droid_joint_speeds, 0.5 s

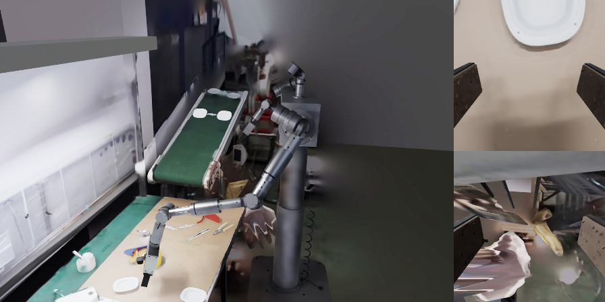R joints 65 -106 -59 -142 30 86 -8, 295 -454 324, 55 -3 -83, -3 -100 2, 78. L joints 61 83 -91 -48 -25 60 -19, 586 646 54, 28 8 -96, 26 -97 0, 78. Camera 88 1769 1053, 13 -93 -34, -99 -13 0

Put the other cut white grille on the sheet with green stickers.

[0.00, 0.00, 0.00, 0.00, 0.00, 0.00, 0.00, 0.00, 0.92, -0.08, -0.10, -0.79, -0.34, 0.14, 0.82, 0.00]
